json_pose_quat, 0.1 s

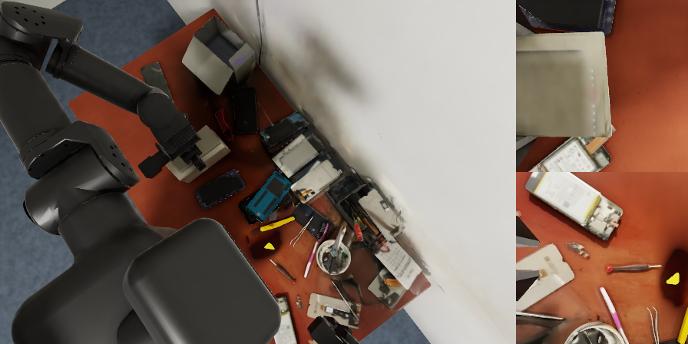R 168 -308 128, -4 28 -96, 99 16 0, 23. L 146 317 95, -1 0 -100, -5 100 0, 84. Camera 187 28 1048, 10 13 -99, 81 -59 0
{"right": {"position": [0.168, -0.308, 0.128], "rotation": [0.106, -0.642, -0.754, -0.093], "gripper": 0.023}, "left": {"position": [0.146, 0.317, 0.095], "rotation": [0.004, 0.025, -1.000, 0.001], "gripper": 0.084}}

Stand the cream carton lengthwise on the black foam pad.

{"right": {"gripper": 0.024}, "left": {"position": [0.149, 0.317, 0.119], "rotation": [0.000, 0.025, -1.000, 0.000], "gripper": 0.070}}
